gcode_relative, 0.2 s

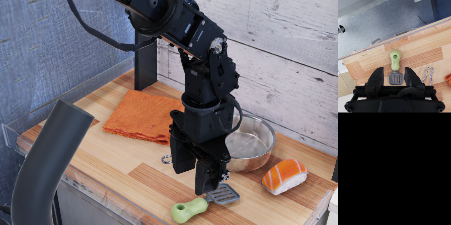R 238 -31 66, -4 0 -100, 31 95 -1, 35. Camera -97 -271 445, 62 52 -59, 64 -77 0

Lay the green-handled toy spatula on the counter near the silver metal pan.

G91 G1 X-0.2 Y-0.7 Z4.8 A-0.3 B0.0 C0.0 S36.4
